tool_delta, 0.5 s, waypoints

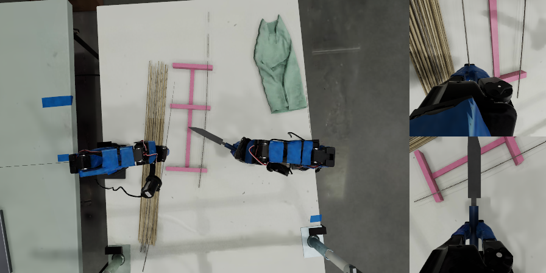R 109 700 4, -28 96 3, 46 11 88, 15. L -112 743 -9, 31 95 5, 94 -30 -18, 2. Camera 809, 1 100 6, 100 -1 0

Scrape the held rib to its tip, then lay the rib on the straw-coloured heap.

R487460498506499497485 L530444517511505491498
